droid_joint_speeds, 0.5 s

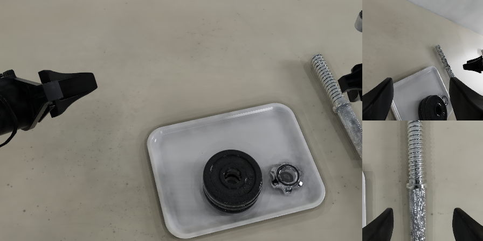R joints -4 100 -65 10 43 -21, 375 -313 108, 24 5 -97, 18 -98 -1, 59. L joints 0 89 -40 83 -49 -103, 349 133 202, 52 -75 -41, -31 -62 73, 60. Camera 9 15 707, 48 -4 -87, -7 -100 0

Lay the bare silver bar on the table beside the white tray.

done
